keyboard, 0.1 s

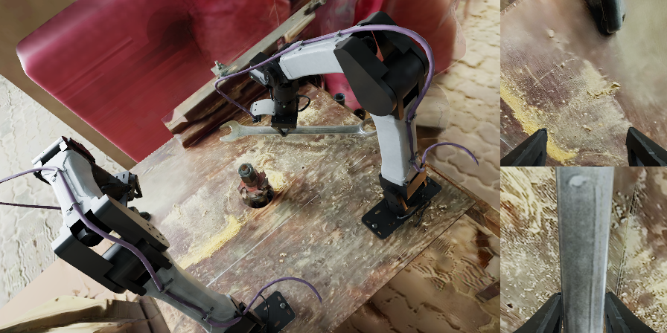R -62 683 500, -14 99 -1, 14 3 99, 28. L -446 607 267, 3 100 -1, -14 1 99, 54. Camera 751, -21 85 48, 97 24 0

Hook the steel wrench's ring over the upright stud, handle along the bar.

R> r13 x28 L> z2
